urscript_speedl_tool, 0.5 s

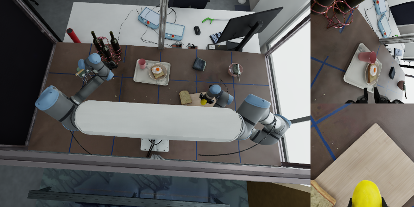R 485 1475 462, 0 100 -1, 83 0 -55, 53. L -342 1301 731, 67 67 33, 60 -74 30, 17. Camera 1584, 1 96 28, 100 -1 0

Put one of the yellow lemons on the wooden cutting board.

speedl(in_tool([0.000, 0.000, 0.116, 0.00, 0.00, 0.00]), a=5) # right
rq_move(219) # right
speedl(in_tool([0.000, 0.000, 0.000, 0.00, 0.00, 0.00]), a=5) # left
rq_move(203) # left
